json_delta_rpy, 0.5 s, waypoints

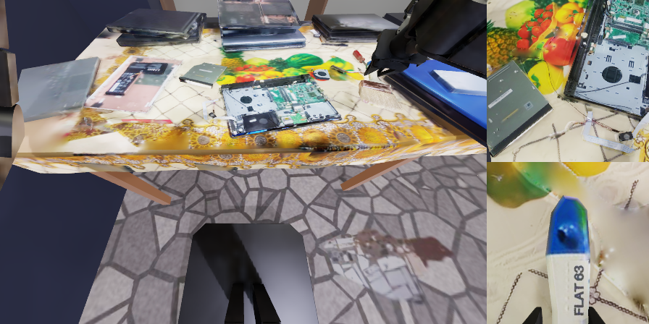R 649 -349 83, 48 -16 -86, -32 -95 0, 25. L 616 219 246, 37 -66 -65, -87 -49 1, 99. Base. Camera 219 27 295, 50 0 -87, 1 -100 0

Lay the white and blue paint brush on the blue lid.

{"right": {"position": {"x": -11.5, "y": -24.8, "z": 21.8}, "rotation": {"roll": 0.3, "pitch": 0.4, "yaw": -3.6}, "grip": 0.10}, "left": {"rotation": {"roll": 0.1, "pitch": 0.1, "yaw": -0.1}}, "base": {"forward": -0.1, "left": 0.0, "turn_left": 0.0}}
